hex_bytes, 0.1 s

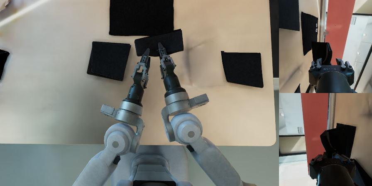R 55 613 238, -23 22 95, 3 98 -22, 16. L 11 607 204, 28 16 95, -9 -98 19, 57. Camera 826, -3 99 12, 100 3 0

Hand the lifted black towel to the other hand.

800800800800800800FFF80180884D800800800739
